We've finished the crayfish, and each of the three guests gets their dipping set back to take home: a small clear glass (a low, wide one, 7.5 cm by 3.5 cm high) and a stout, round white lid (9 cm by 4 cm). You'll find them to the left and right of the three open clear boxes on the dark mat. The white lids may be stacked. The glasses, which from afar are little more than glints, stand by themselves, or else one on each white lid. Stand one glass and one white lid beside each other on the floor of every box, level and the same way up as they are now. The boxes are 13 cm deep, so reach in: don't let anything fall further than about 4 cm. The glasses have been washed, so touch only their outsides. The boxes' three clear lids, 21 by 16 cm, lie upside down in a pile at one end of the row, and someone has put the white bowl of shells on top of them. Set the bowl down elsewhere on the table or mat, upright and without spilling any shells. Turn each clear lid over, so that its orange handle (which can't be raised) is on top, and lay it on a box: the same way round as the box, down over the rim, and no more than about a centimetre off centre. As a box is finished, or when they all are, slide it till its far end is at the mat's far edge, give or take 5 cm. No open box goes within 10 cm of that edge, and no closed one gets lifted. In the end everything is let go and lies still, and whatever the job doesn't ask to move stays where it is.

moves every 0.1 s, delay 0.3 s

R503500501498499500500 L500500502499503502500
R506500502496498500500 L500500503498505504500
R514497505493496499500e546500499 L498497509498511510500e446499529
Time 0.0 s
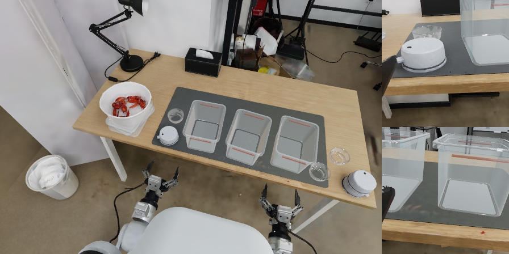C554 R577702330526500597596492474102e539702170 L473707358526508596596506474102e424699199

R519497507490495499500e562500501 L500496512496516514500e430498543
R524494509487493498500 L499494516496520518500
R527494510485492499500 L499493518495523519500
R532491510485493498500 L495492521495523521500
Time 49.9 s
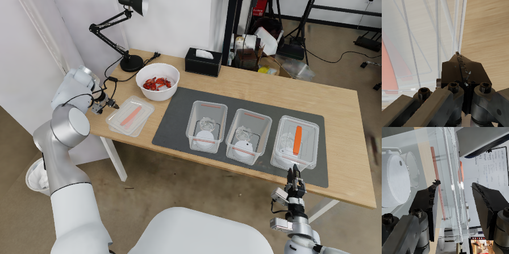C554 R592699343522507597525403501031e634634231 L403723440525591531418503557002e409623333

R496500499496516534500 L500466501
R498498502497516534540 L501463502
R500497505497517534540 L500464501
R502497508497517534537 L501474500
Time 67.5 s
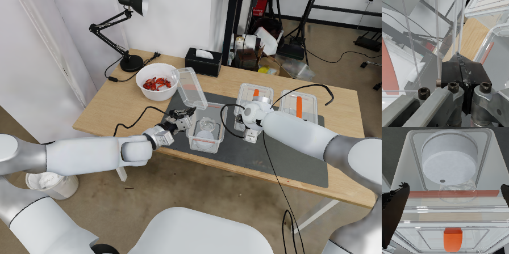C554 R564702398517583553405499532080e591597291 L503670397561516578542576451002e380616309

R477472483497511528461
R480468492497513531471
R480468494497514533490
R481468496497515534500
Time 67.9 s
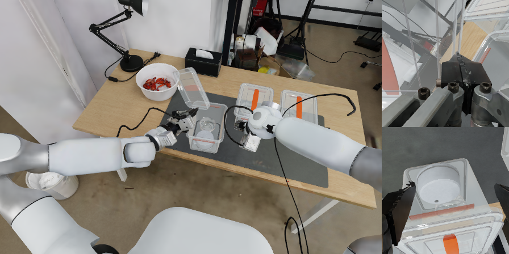C554 R555696384501588548411478541060e600594282 L505669396561516578544575450002e380617310

R482469496497515534500
R482469496497514533500
R481470494496514533500
R480471493496514534500
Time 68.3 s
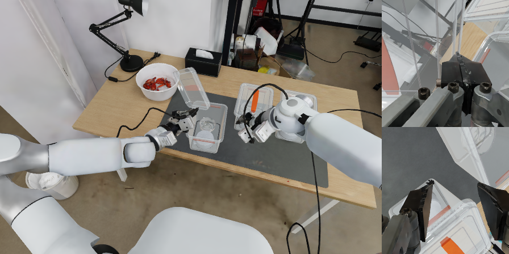C554 R545684380468582547442444559041e612600271 L505669396561516578544575450002e380617310

R480471493496514534500
R480472492496514533500
R479471492496514533500
R479472490495514533500
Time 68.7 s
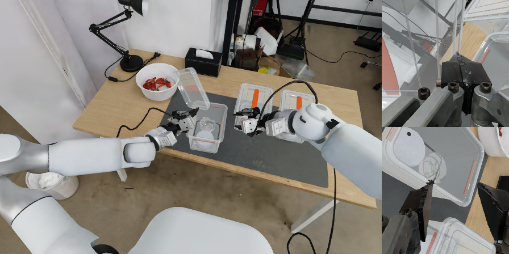C554 R536671378442562553489430570041e622609262 L505669396561516578544575450002e380617310

R479473490495513533500
R478472490496513533500
R477473490496513533500
R475473490496512532500
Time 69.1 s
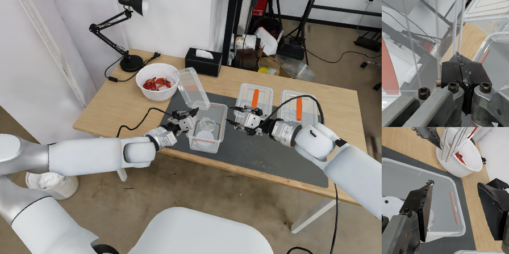C554 R527658376431533565539442571041e627619255 L505669396561516578544575450002e380617310

R475474492496512531500
R475479499497509525500
R474486504498506518500
R483491508499503510500e490500524
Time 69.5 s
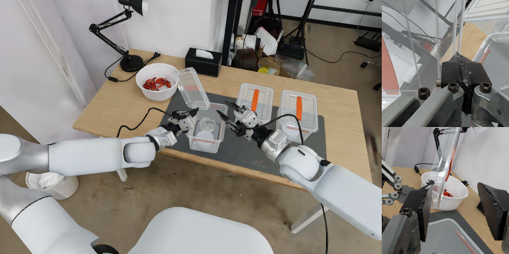C554 R519645375438504578575474561041e629627255 L505669396561516578544575450002e380617310

R487496507499500504500e492496517
R497499507
R499499503
R501499501
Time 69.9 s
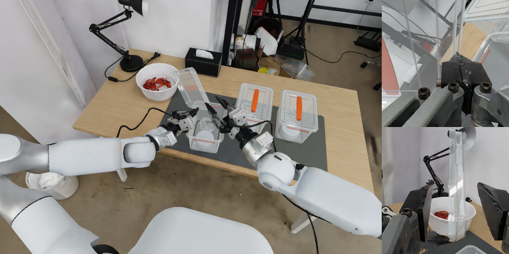C554 R510639377444492583583494555041e626630263 L505669396561516578544575450002e380617310

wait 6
R499501504
R497501508500501501500
R493501515499502502500
R490502521
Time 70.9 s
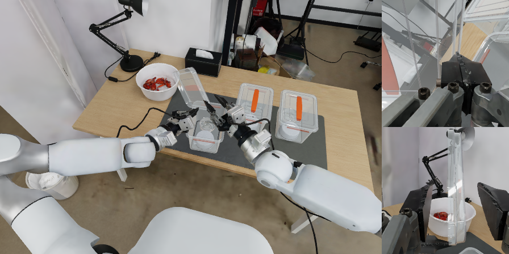C554 R509638379445492583583494555041e624629266 L505669396561516578544575450002e380617310

R488500524500501502500
R489500526500501503500
R489500521
R492499517
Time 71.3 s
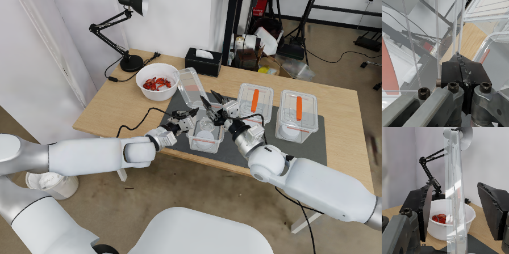C554 R506639385447492584585496553041e621629272 L505669396561516578544575450002e380617310

R495498510500500500460
R497499505500500500460
R498500502500500500472
R499499501500500500491
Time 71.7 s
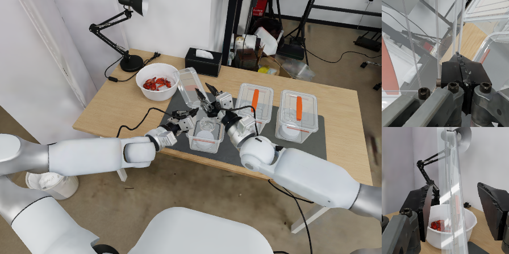C554 R502639393447491585585498553035e616630279 L505669396561516578544575450002e380617310

R500499500500500500491
R500499500500500500491
hold
hold
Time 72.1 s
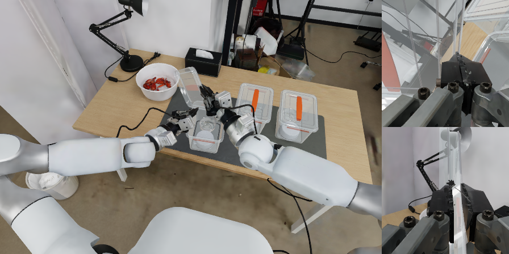C554 R501639394447491585585498553010e616630280 L505669396561516578544575450003e380618309

hold
L500500500
L495501496500500500518
L490502493500500500518
R500504498502500497491 L478506484499500500514
R500507496504500493491 L468509477
R500518491509500484491 L460510482
R501524486514500476491 L457509489
R501536481517501470491 L452502511500498499540
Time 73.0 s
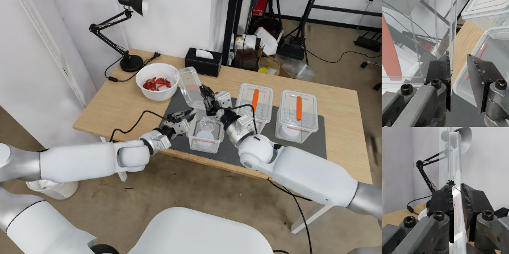C554 R501639394447491584585494553010e616629280 L499670391561515577543575450019e374621303

R501541479520501465491 L450496528500498499540
R500549477520500463491 L446492542500498500540
R501551478520501464491 L445490546500498500540
R501557478519501465491 L449490544501498500540
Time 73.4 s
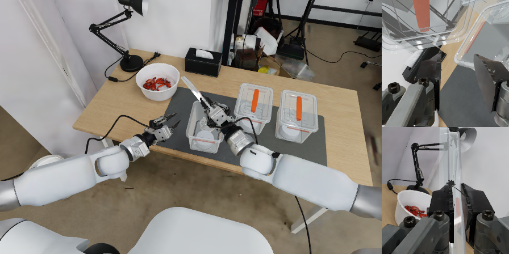C554 R502650388445492583575451545010e616627279 L483672389562516577543574449040e364631285

R500561477519500465491 L453492539501497500527
R501557480517500469491 L466496528500497500512
R501553483514500474491 L478497518
R502537489509500482491 L490499508
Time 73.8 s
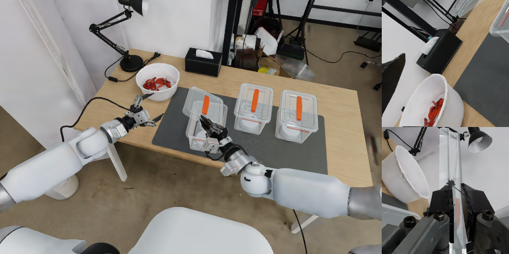C554 R504672381443496582537409521010e614624282 L465669405562516577543575449094e362634279

R501525493505500489491 L494499504
R500510497503500495491 L498500501
R500505498 L498500501
L498500501
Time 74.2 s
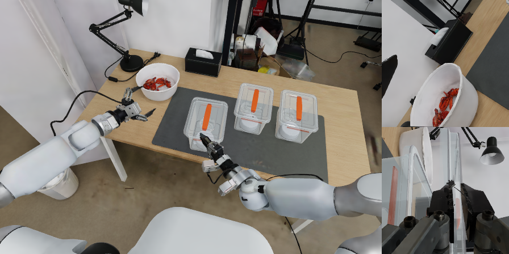C554 R505689375442500582505400503010e609626287 L458668411561516578544575450101e362634280

L498500501
L498501501
L498501501
L498501501
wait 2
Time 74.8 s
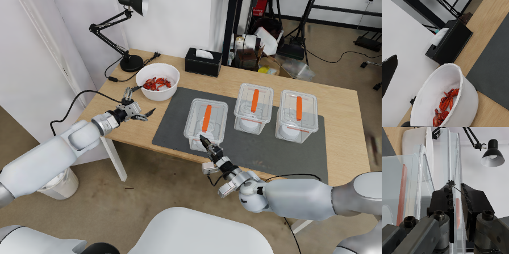C554 R505691375442500582502400502010e608626288 L457668411561516578544575450101e362634280

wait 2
R500501500
hold
R501504501
R501506501
R501509500
R501509500
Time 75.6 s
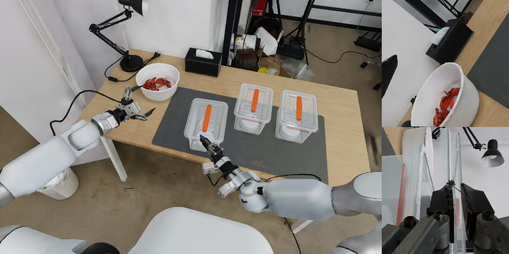C554 R505691375442500582502400501010e608626288 L457668411561516578545575450101e362634280

R501510500
R500510501
R500509500
R500508500
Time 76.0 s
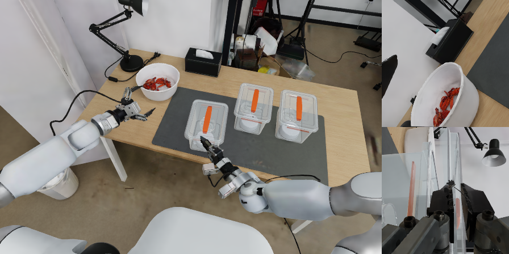C554 R506694375442500582502400501010e608628289 L457668411561516578544575450101e362634280

R500505500500500500523
R499503500500499500523
R500502499500500500518
R500502498500500500505
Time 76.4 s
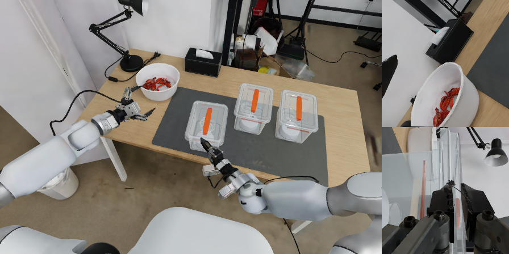C554 R506697375442500582502400501012e607630289 L457668411561516578544575450101e362634280

R498502491
R496503484
R496504479494501504500
R496505477489503507500
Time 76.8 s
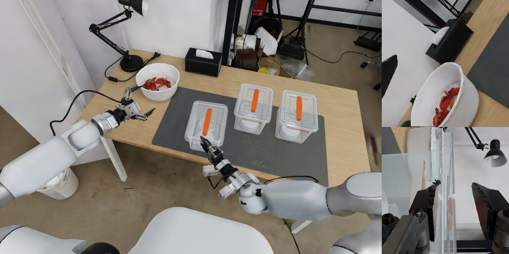C554 R506696374442499581502400500031e608630289 L457668411561516578544575450101e362634280

R497505481480505514500
R496506486473506520500
R497503491471507523500e514503484
R497502492469508524500
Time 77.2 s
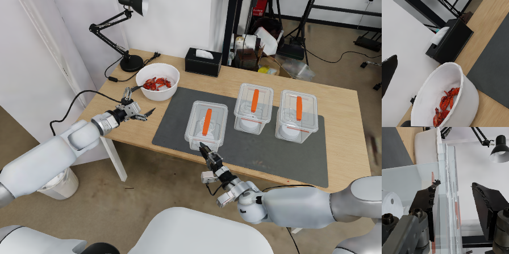C554 R505698367445505583510401512031e610631287 L457668411561516578544575450101e362634280

R498501495472512523500
R498499497476515521500
R497501498478520519540
R499499502481525517540
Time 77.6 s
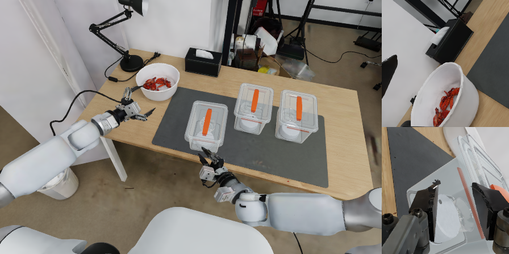C554 R504701363452525584543424548031e615633281 L457668411561516578544575450101e362634280

R494500500482526516537e474515530
R495500501482526515518e467506534
R496498504483527513508
R498498507484528514500
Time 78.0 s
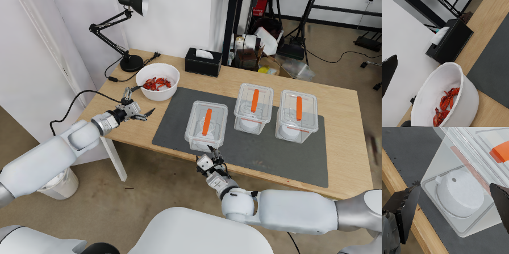C554 R505702363476545586581460544072e610641286 L457668411561516578544575450101e362634280

R497500506483528515500e465492527
R500501507483529514500e467480525
R501495510486526511500
R500498508487523511500
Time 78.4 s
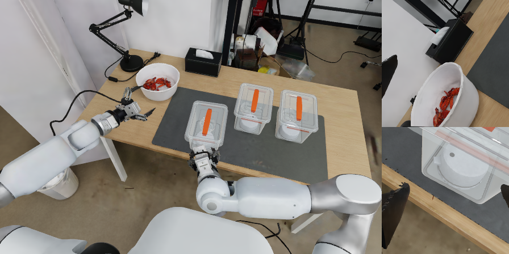C554 R504703364497562578597483518079e599644296 L457668411561516578544575450101e362634280

R500499506491516508500e486482508
R500498506495510505500e491477505
R501499504498505502500
R501500502
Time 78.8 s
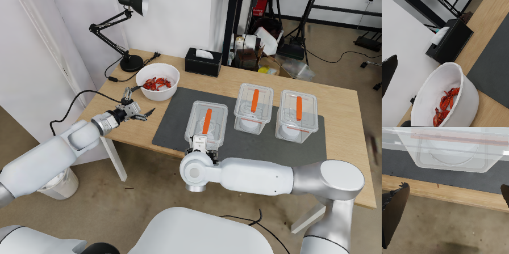C554 R504703366510578561599499485080e588639304 L457668411561516578544575450101e362634280

hold
hold
R500501503
R500501506
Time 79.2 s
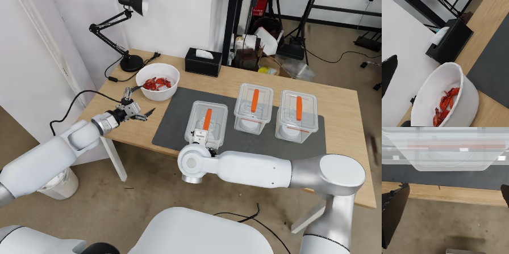C554 R505702367512580558598501479080e586634305 L457668411561516578544575450101e362634280

R501501511e496478501
R502502515e495472501
R506498520
R505500519
R504501520
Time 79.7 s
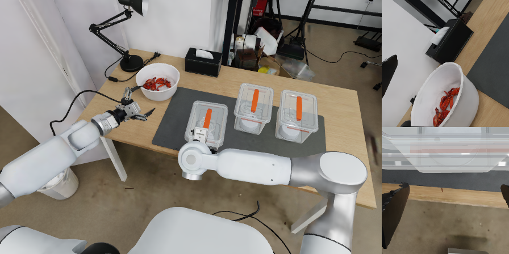C554 R504703370511581558598502479080e586630305 L457668411561516578544575450101e362634280

R506501523e495489501
R508501529500502500500e493489502
R511498536501503499500
R512499540501504500500
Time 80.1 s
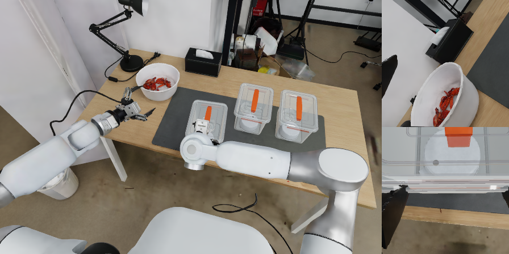C554 R506703378511581558598502479080e584627305 L457668411561516578544575450101e362634280

R513500542500504500500
R514501542500504500500
R514501543500504500500
R513501542500504500500
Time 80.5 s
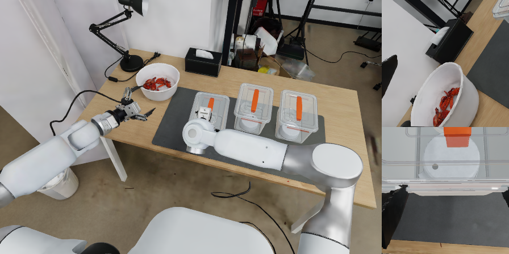C554 R510702392513580558597501476080e580625307 L457668411561516578544574450101e362634280

R513501541500504501500e484515507
R512501534500503500500e487516506
R509502527500503501500
R503501513
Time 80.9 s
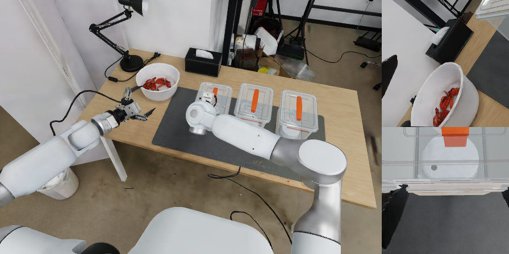C554 R514702409516580557596501473080e574627309 L457668411561516578544574450101e362634280

R502500502
R495499485
R491498473
R484494459500499501522
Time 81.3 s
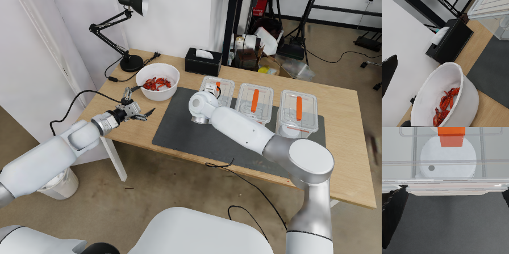C554 R517702417517580557595501470080e571630311 L457668411561516578544574450101e362634280

R481491450500499501522
R480491449500498500515
R481491452
R486493466
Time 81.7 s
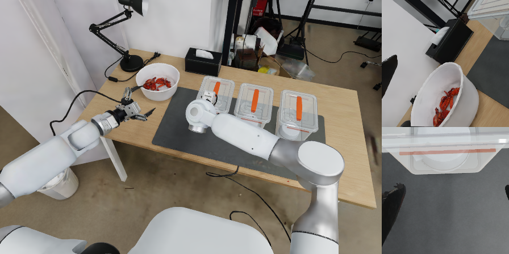C554 R515701405518580557595501468092e575629309 L457668411561516578544574450101e362634280

R490495479
R496498490
R498499496e500492499
Re500493499
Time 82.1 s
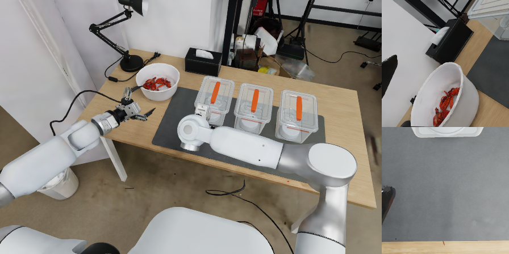C554 R509698389518580557595501469101e579626308 L457668411561516578544574450101e362634280

hold
hold
hold
hold
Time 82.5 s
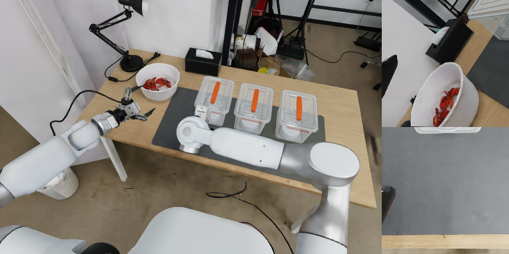C554 R508697387518580557595501470101e579624307 L457668411561516578544574450101e362634280

hold
hold
hold
hold
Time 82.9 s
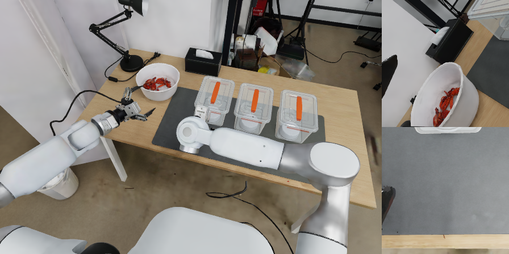C554 R508697387517580557595501470101e579624307 L457668411561516578544574450101e362634280

hold
hold
hold
hold
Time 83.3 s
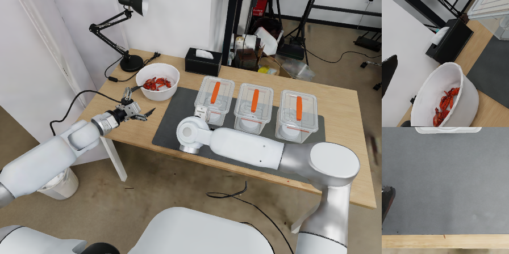C554 R508697387517580557595501470101e579624307 L457668411561516578544574450101e362634280

hold
hold
hold
hold
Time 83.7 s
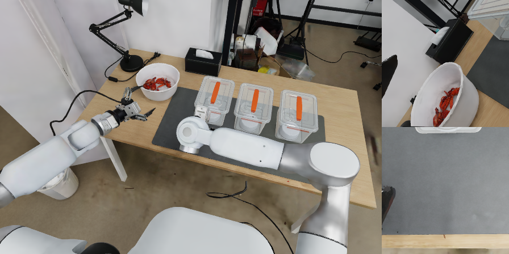C554 R508697387517580557595501470101e579624307 L457668411561516578544574450101e362634280

done
